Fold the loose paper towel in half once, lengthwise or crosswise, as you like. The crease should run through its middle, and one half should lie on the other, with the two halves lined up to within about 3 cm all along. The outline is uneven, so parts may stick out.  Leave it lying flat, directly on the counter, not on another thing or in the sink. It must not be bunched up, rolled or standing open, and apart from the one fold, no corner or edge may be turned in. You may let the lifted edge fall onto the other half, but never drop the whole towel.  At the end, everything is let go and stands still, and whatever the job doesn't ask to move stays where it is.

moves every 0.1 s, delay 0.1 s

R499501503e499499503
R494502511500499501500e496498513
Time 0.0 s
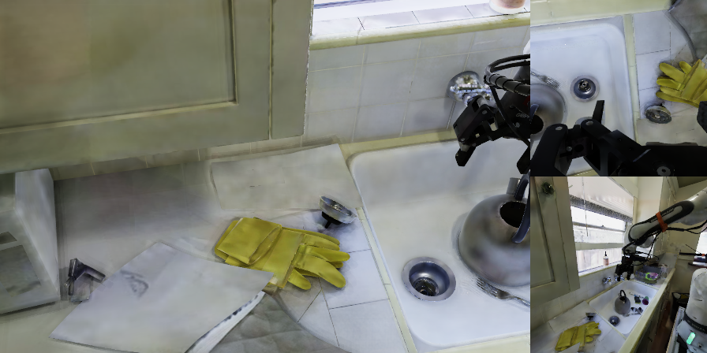C548 R576658390478597496403477496088e629557284

R488506524501498502500e492496527
R479510541502497503500e486496545
R471517557502496504500e480497565
R463526570502495505500e474501582
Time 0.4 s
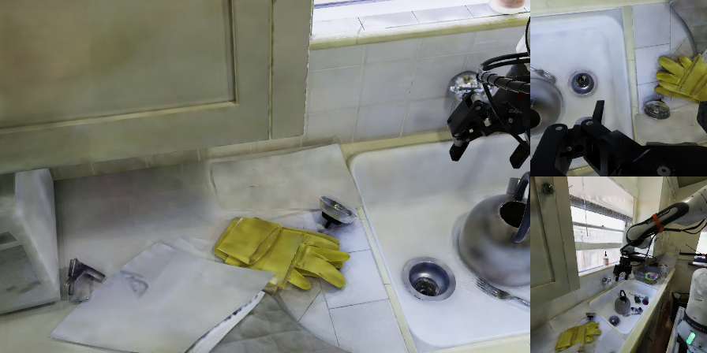C548 R574659395477597498403477494088e628557290

R457538580502494506500e470508596
R454550587502494506500e467517605
R454562591502494507500e466528610
R456572591503495507500e466540610
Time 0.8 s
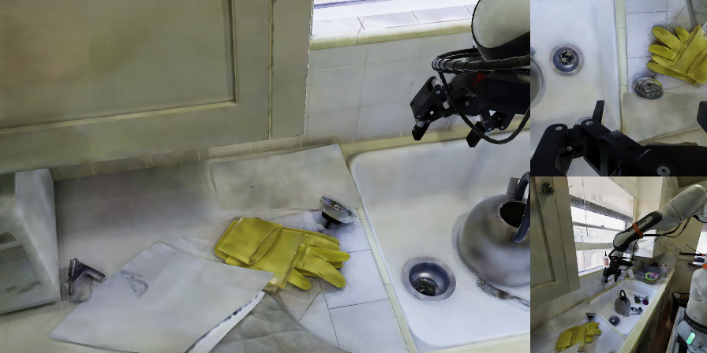C548 R565669415473596500404473489088e621558312

R459580589503496506500e468551606
R463586583504496506500e470560599
R467588575504497506500e474566589
R473586567504498506500e478568577
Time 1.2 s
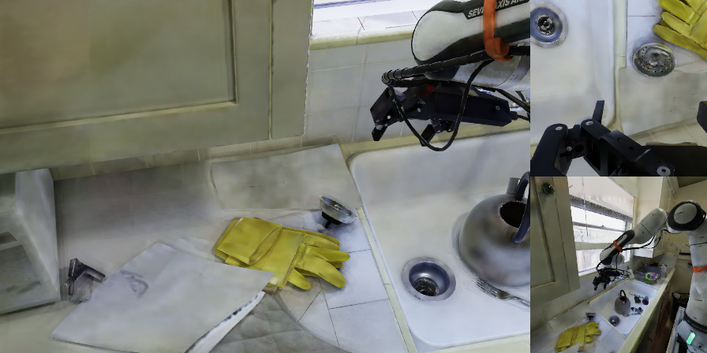C548 R555693437469595502406470484088e613570340

R478580557504499505500e483566565
R483569548504499505500e487560552
R486554538504499504500e491550538
R489534528503500504500e496536526
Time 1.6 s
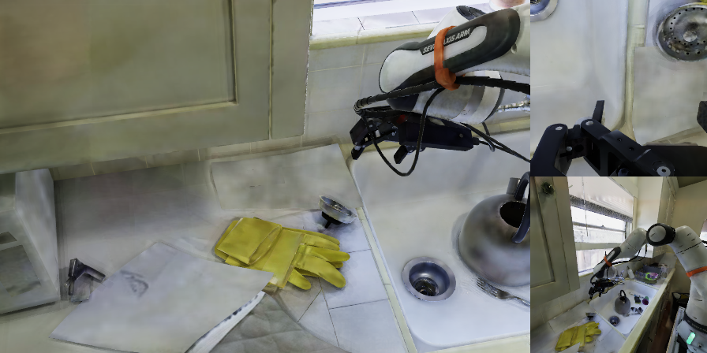C548 R551718451467594504407468482088e607587358

R491515520502500504500e499521515
R493502514502500504500
R495495511502500503500
R496493508502500503500
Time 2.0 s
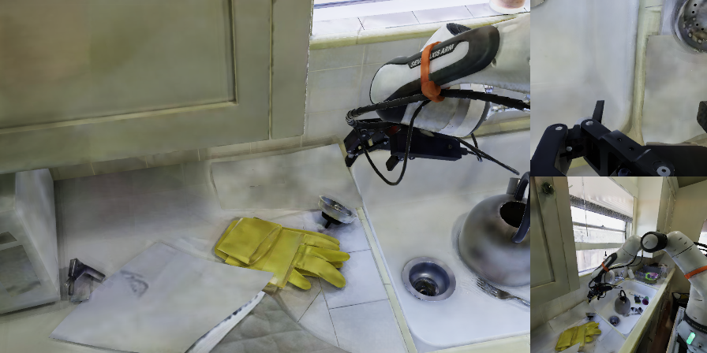C548 R550725455466594506407468482088e605595364

R497495506
R497496505
R497496505
R497496505
R498496505
R498496505
R498496505
R498496505
R498496505
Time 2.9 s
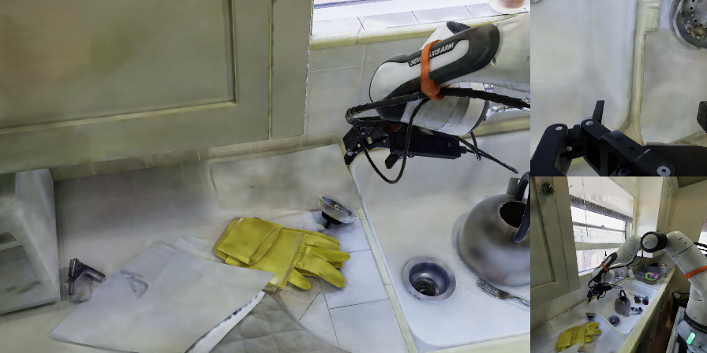C548 R549725456466594506407467482088e606595364

R498497504
R499498503
hold
hold
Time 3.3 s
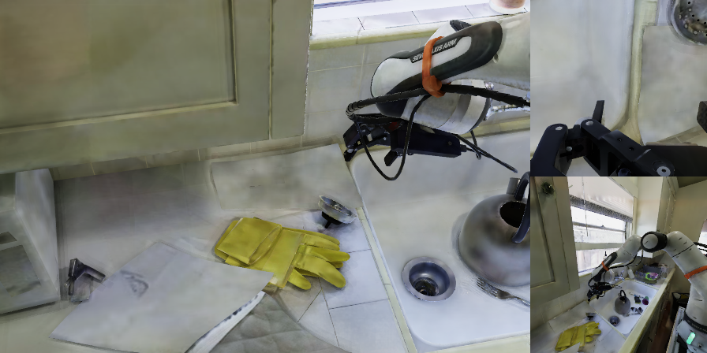C548 R549724457464593507408466482088e606595364

hold
hold
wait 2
R497509501501500494460
R493516503502500488460
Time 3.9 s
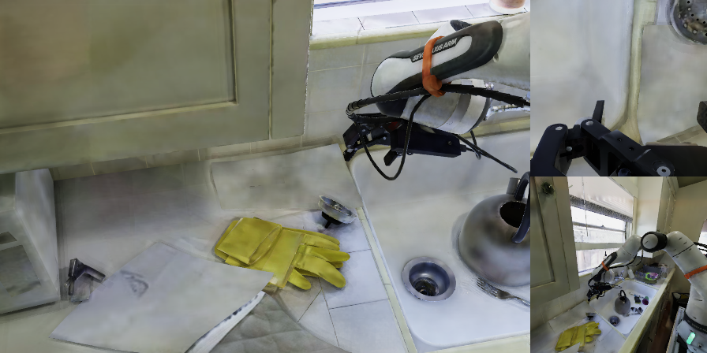C548 R549724457464593507408465482087e605595364

R491522504503500483460
R490523505504500482463
R491520505504501483472
R497513507503501487482
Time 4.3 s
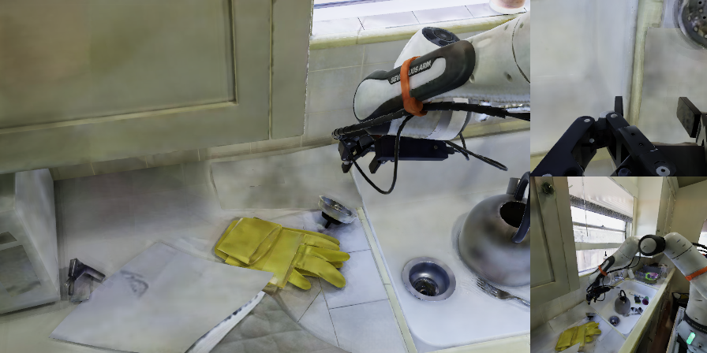C548 R546729456474596508405476480051e599598363

R501509508503501489491
R504507509503502490500
R505507508502502489500
R503508506502502489500
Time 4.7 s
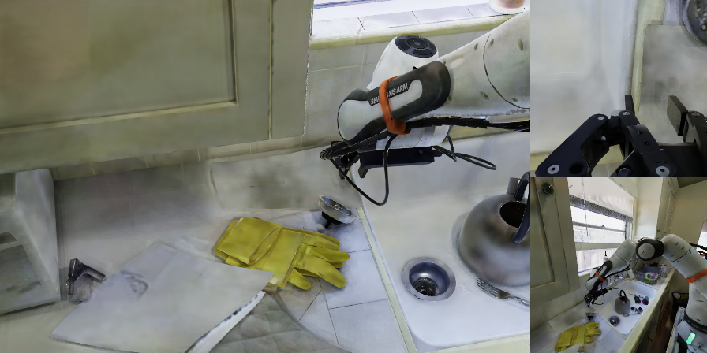C548 R544733457482598511403485479037e592602362

R501508504502501489500
R500507503501501489500
R502504503500501491500
R504500503500501493500
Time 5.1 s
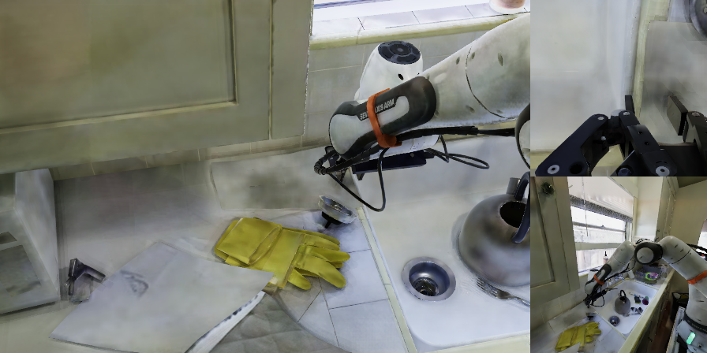C548 R543736458488598512403491479037e589605362

R506498503500502494500
R508497502500502495500
R507497501500502495500
R506497500500501495500
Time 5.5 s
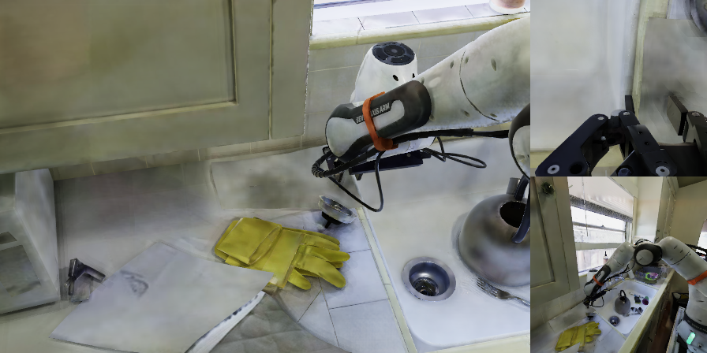C548 R542736459490599513403492479037e587606362

R506497500500501495500
R506497500500501495500
R506497500500501495500
R506497500500501495500
R504497500499501496500
R502498500
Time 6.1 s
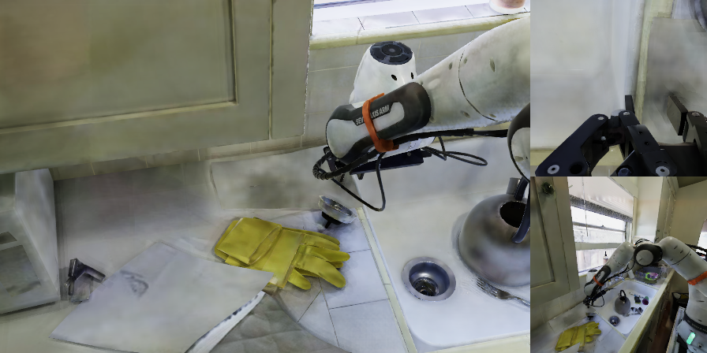C548 R543736459492599513402495479037e587606361

R501498500
R502499500
R502500500
hold
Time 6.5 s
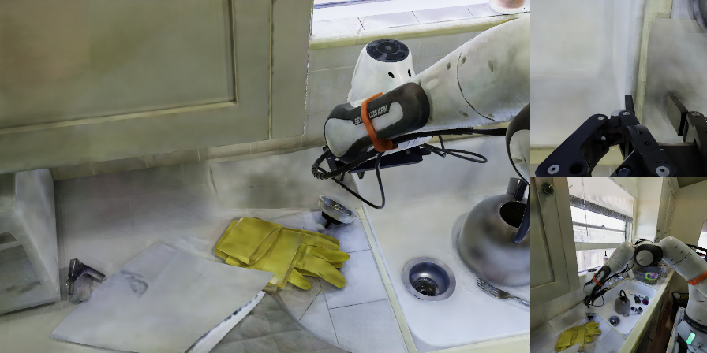C548 R544736459494599512402496480037e586606361

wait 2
R501500500500501500462
R501500500500501500462
R501500500500500500465
R501500500500500500475
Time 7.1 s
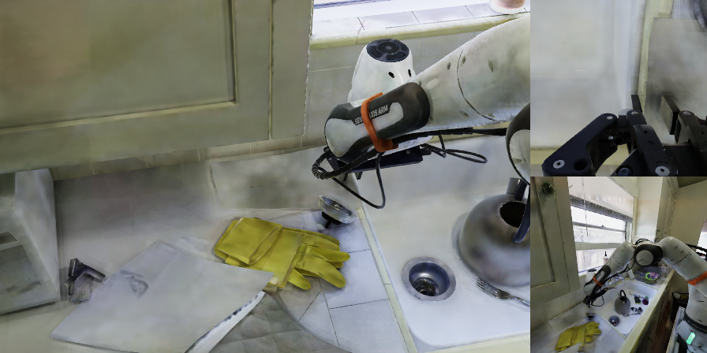C548 R544736459494599512402496480020e586606361

R500500500500500500485
R500500500500500500491
R500500500500500500491
R500500500500500500491
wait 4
R505499503
R510499507
R520498510499500505491
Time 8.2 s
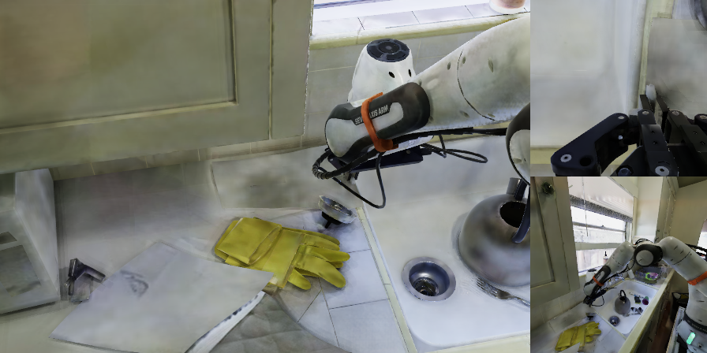C548 R544736459494599513402497480009e587606361

R528498512498500510491
R527496510496499518491
R521492507495499525491
R511480503496499527491
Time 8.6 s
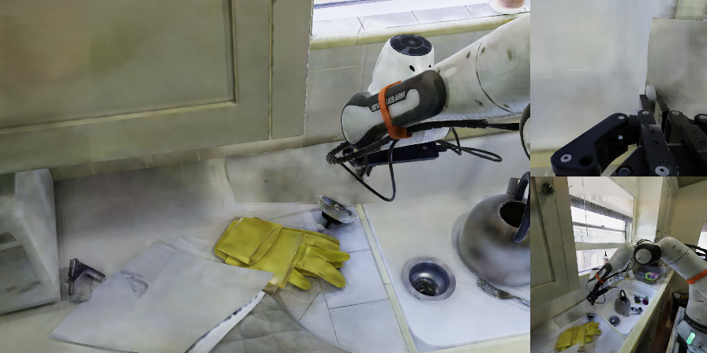C548 R552737462487599510402489482009e593606365

R503469499497499526491
R496453495499498518491
R491443491500498511491
R489436488501498505491
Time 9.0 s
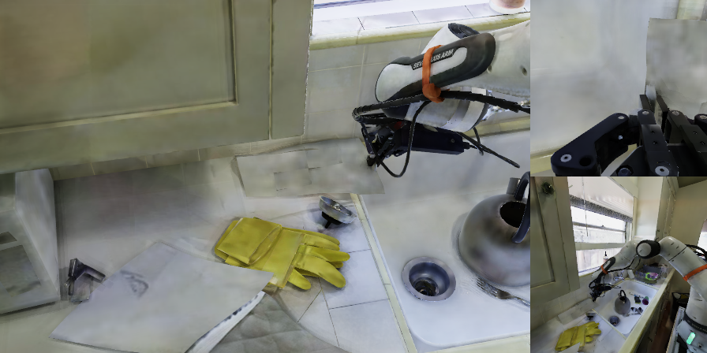C548 R556731466467594507407469483009e607603369

R489433485500498503491
R493450484
R498469485
R502486486
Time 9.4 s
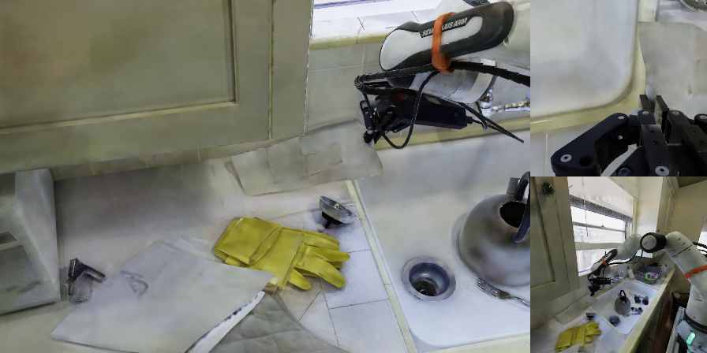C548 R552715466465593507408466481009e608595365

R503496488
R503498490
R502496492
R502495494
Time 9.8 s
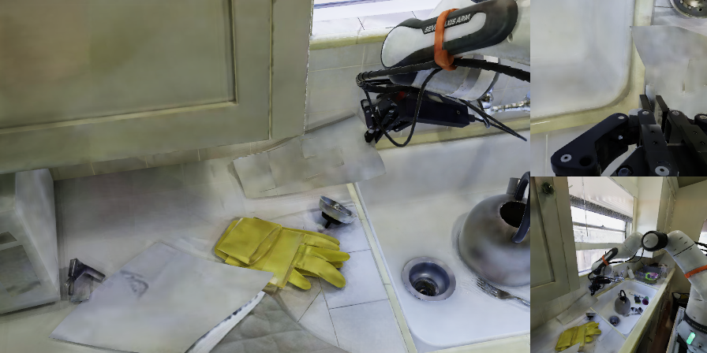C548 R552714464465593506408466481009e608593364

R501494495
R501494496
R501495497
R501496498
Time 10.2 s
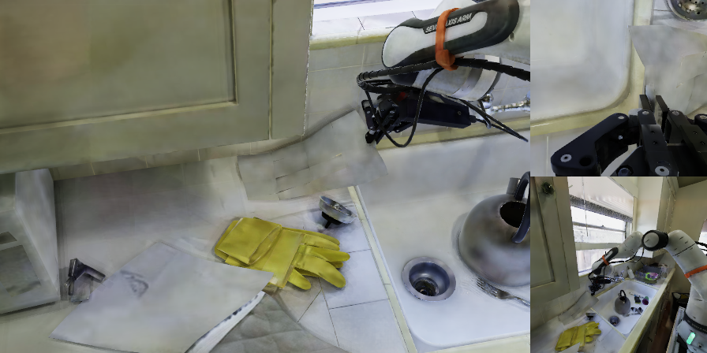C548 R552714463465593505408466481009e609593363

R501497498
R501497499
R500497499
R500496499
R500496499
R500496499
R500496499
R500497499
R501497499
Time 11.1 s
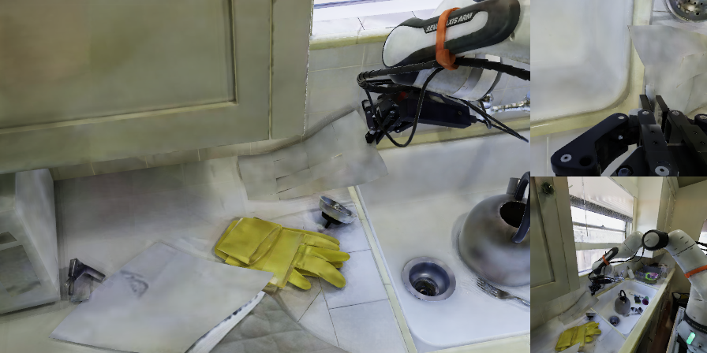C548 R552713463465593505408466482009e609592363

R501498499
hold
hold
hold
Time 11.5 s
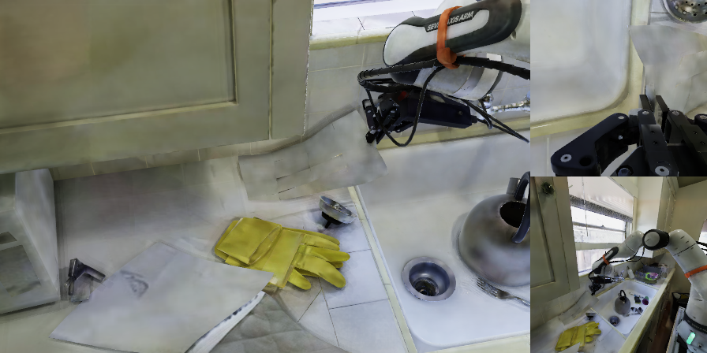C548 R552713462464593505408466482009e609592363

hold
hold
hold
hold
hold
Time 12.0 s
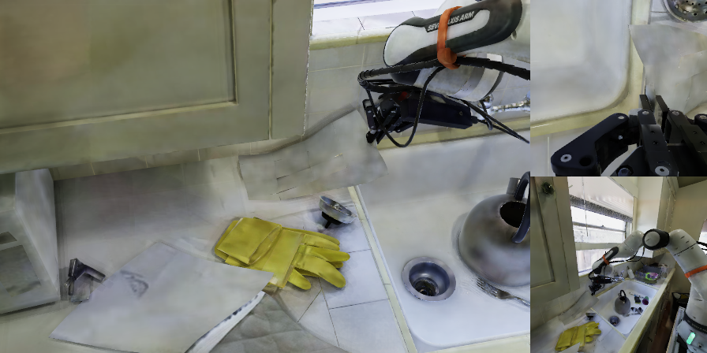C548 R553713462464593506408466482009e609592362

hold
hold
R504515501
R508529502
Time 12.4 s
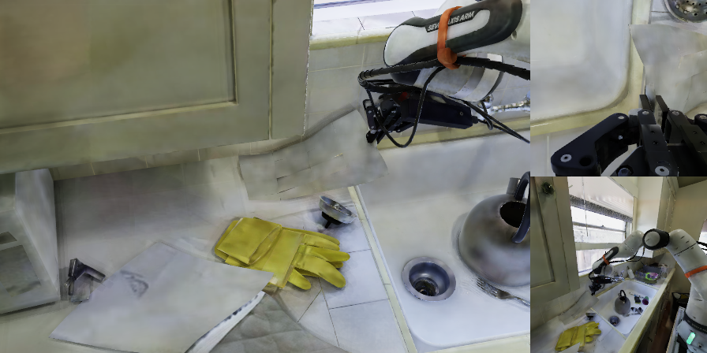C548 R553713462464593506408466481009e609592363

R508531503
R507541505
R504543506
R501538506
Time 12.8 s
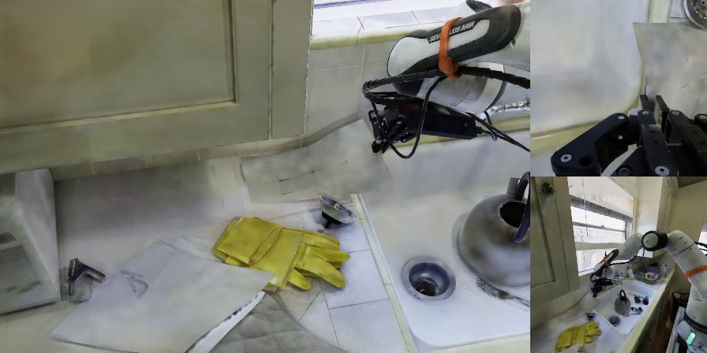C548 R556720462465593506408466481009e609594364

R496535507
R492530508
R490525509
R486521509
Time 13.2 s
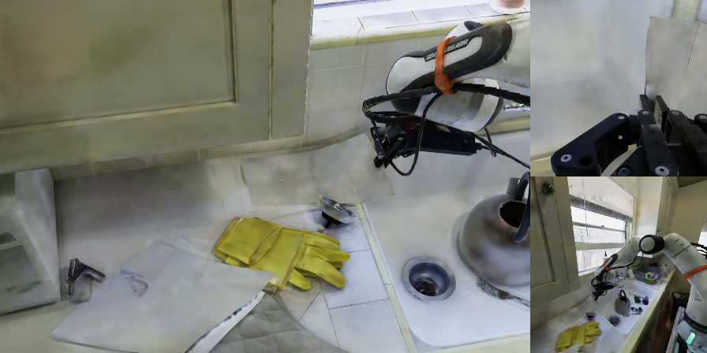C548 R558729461466594506407467481009e609598367

R484518509
R483515508
R484512508
R484511508
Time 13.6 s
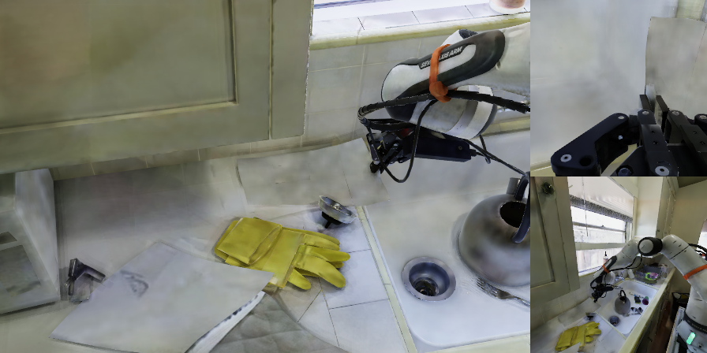C548 R556733461465594506408467481009e608601368

R483510507
R482510507
R481510506
R484510506
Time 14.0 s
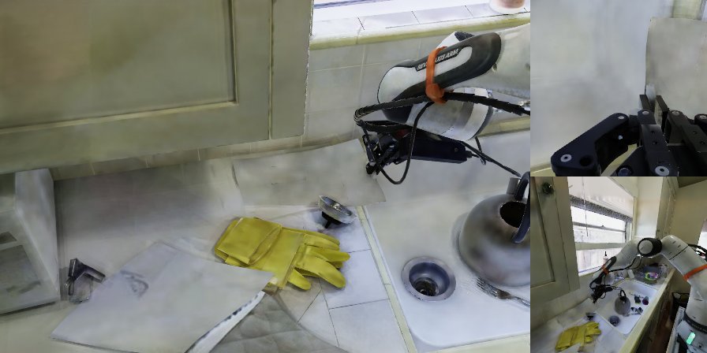C548 R554733461465593506408466481009e608602369

R487509507
R489508507
R490508508
R491508507
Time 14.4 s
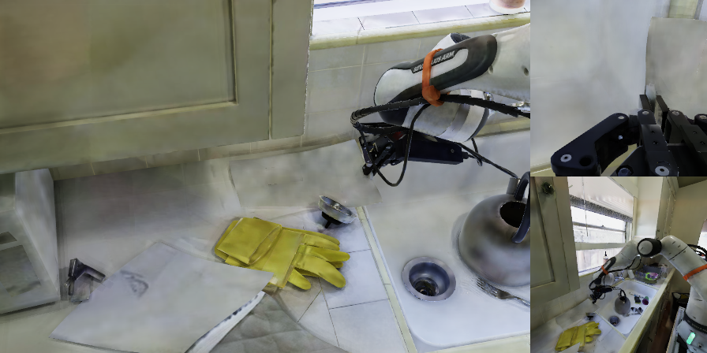C548 R553734460465593506408466480009e607603369

R491508507
R491508507
R491508507
R491507507
R491507506
R493506505
R495503504
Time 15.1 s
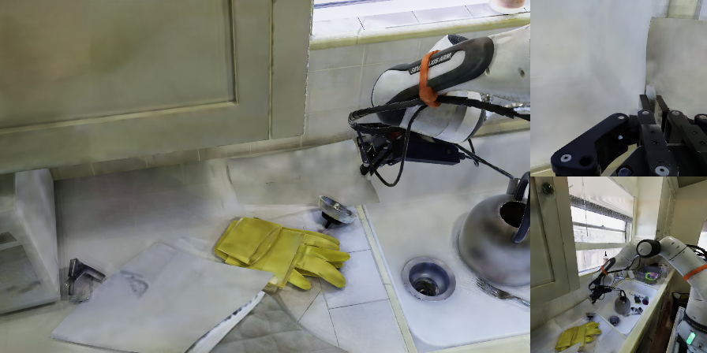C548 R552735461464593506408466480009e607604369

R496502503
R497501502
R497501502
R497501501
R497501501
R497501501
R497502501
R497502501
R497501501
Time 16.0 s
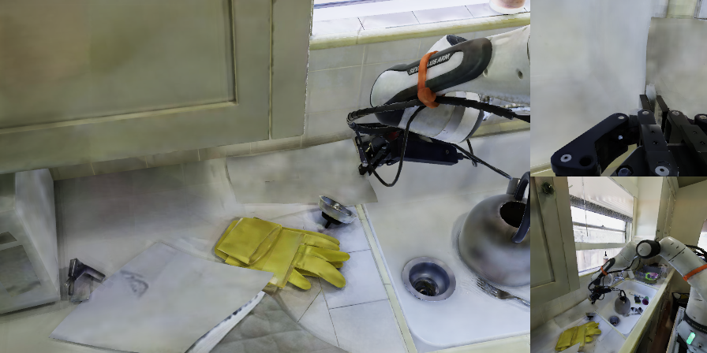C548 R551735462464593506408466481009e606605370

R498501501
R498501501
R498501501
R498501501
R498501501
R499501501
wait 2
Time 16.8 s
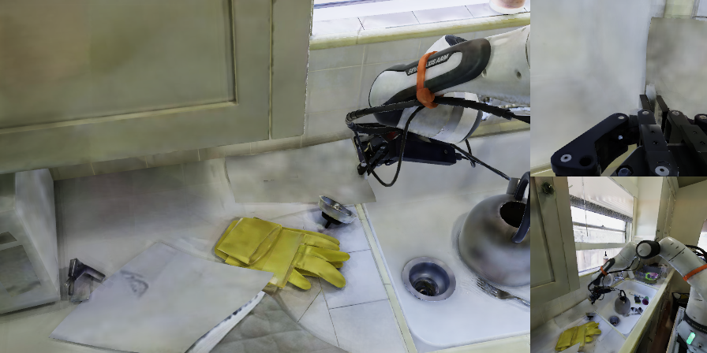C548 R551735462464593506408465481009e606605370

hold
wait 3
R500500500500500500529
R500500500500500500529
R500500500500500500529
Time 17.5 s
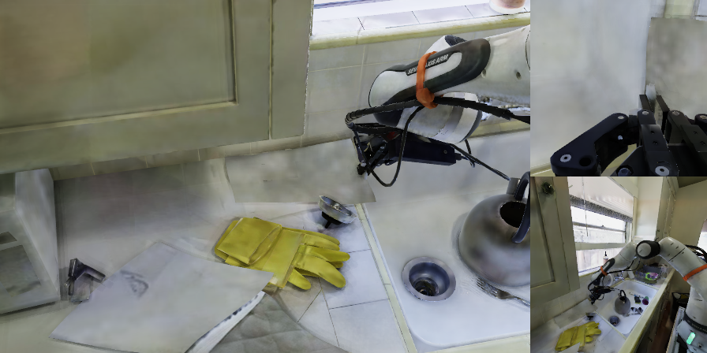C548 R550736462464593506408465482014e606606370

R500500500500500500519
R500500500500499500510
R500501500
R501501500
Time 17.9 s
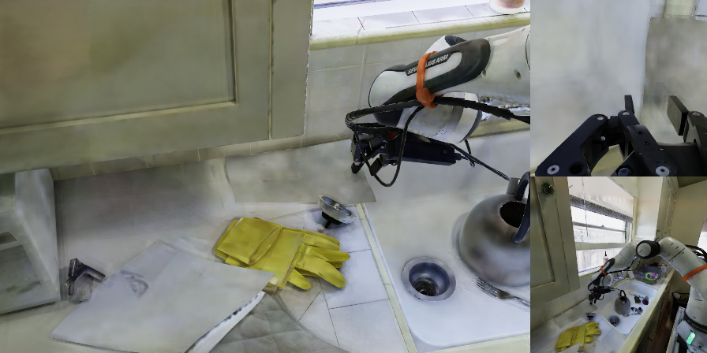C548 R550735462464593506408465482038e606606370

R501501499
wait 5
R502500500
R502500500
R502500500
R502500501
R502500500
R502500501
R502500500
R502500500
R502500501
R502500500
R502500501
R502500500
R502500500
R502500500
R502500500
R502500500501499499462
R502500500500500499462
R502500500500500500465
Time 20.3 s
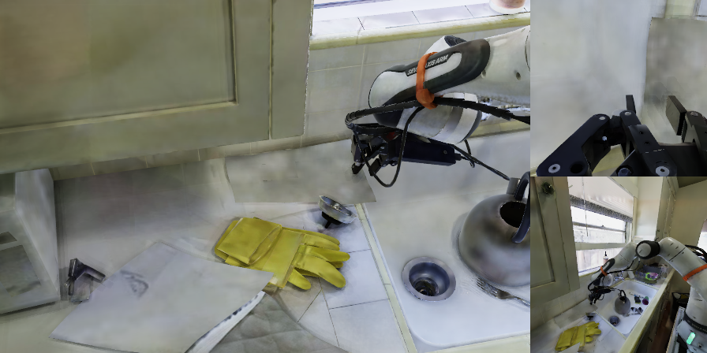C548 R550736462464593506408465481035e606606370

R502500500500500500475
R502500500500500500484
R501500500500500500491
R501500500500500500491
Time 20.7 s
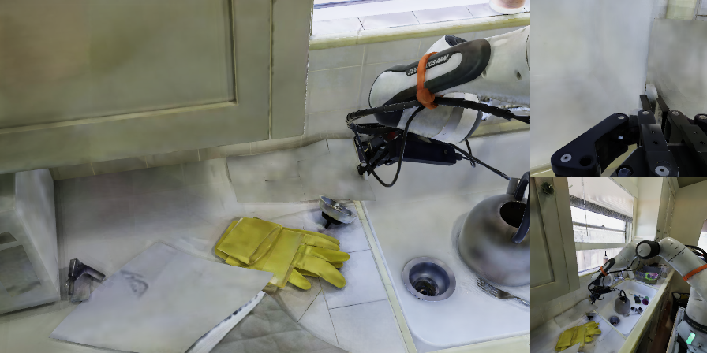C548 R551736462464593506408466481009e606606370

R500500500500500500491
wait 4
R501488500
R501476499
R502462499
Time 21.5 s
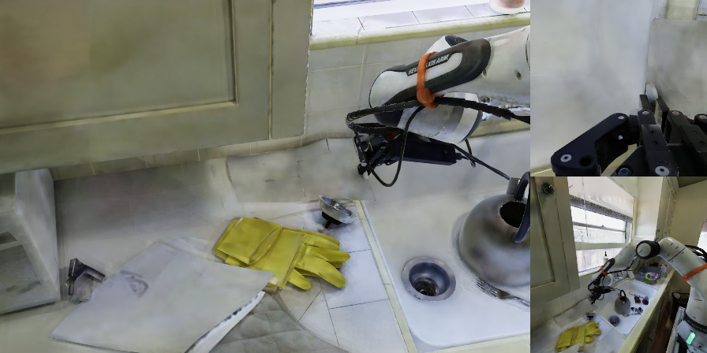C548 R551735463464593507408466481009e606605370

R503451497
R506439494
R511431491
R512446491
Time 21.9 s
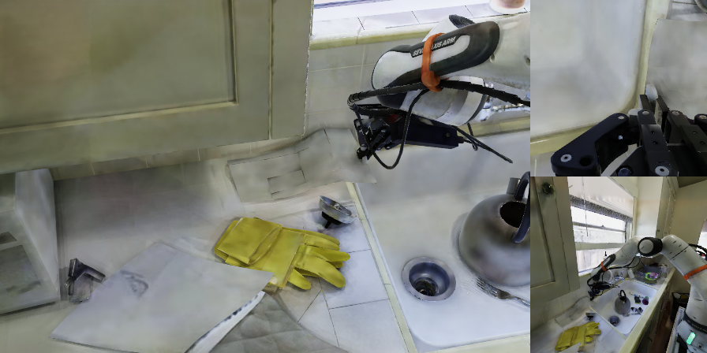C548 R550724465462592508409465479009e607600367

R512464488498501498491
R510484485497501497491
R509496486497501497491
R507500487497501498491
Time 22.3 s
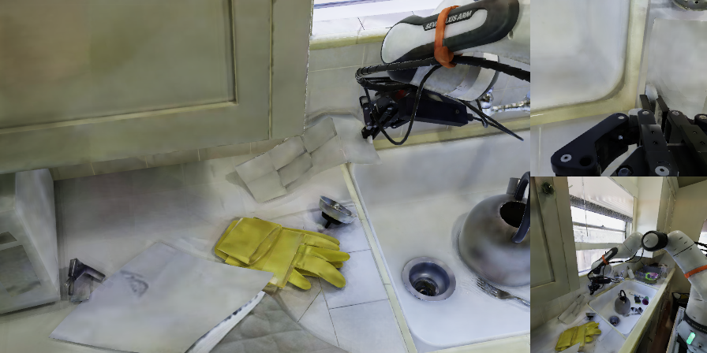C548 R551713465462592508409465479009e609594364

R507498489498502498491
R506497491498502498491
R506496492498502498491
R506495493
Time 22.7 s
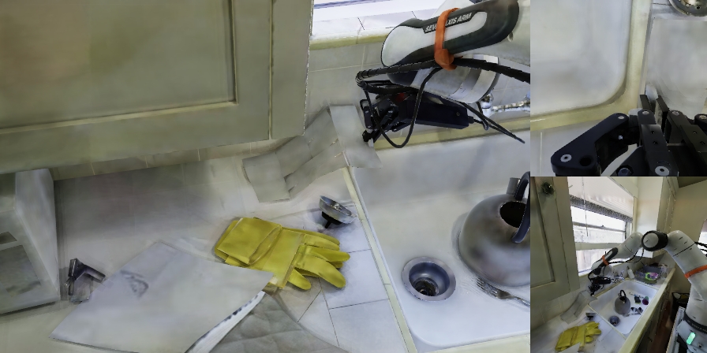C548 R551714464463592507409465479009e609594364

R506495493
R506495493
R505495492
R505495492
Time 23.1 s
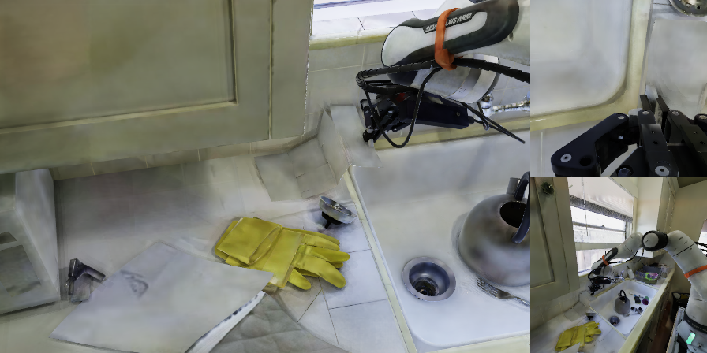C548 R551714465463593507409465479009e609593364

R505495492
R504495492
R504496493
R503496493
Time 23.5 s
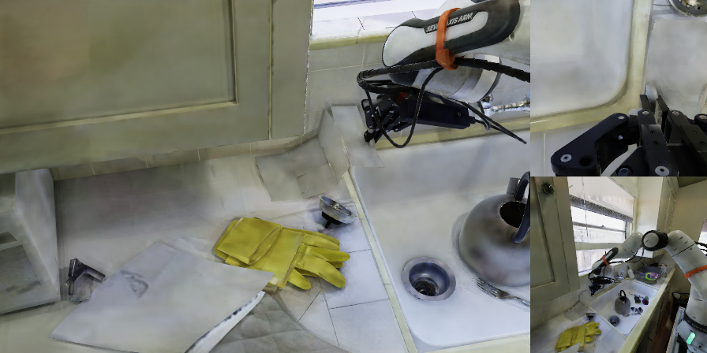C548 R552714464463593507408465480009e609593363

R501497495
R500498496
R500499497
R500500497
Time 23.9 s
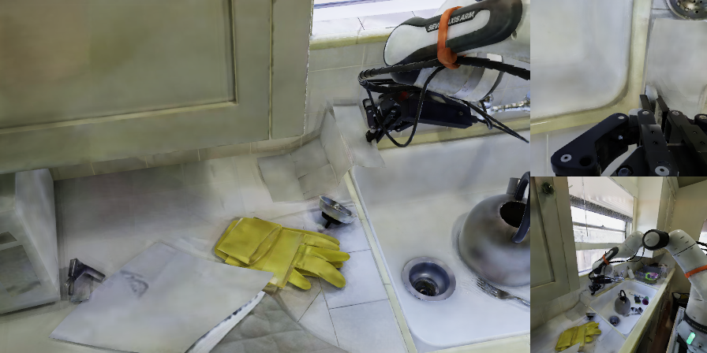C548 R553713463464593507408465481009e609592363

R500500498
hold
hold
hold
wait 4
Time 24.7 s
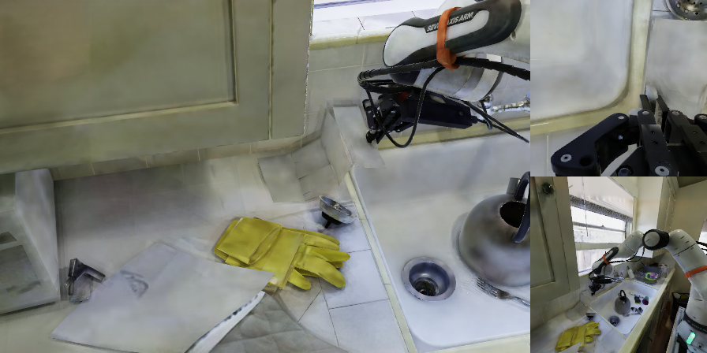C548 R552713463464593506408466481009e609592363

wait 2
R500477500
R499455500500500501491
R499435500
R499424499
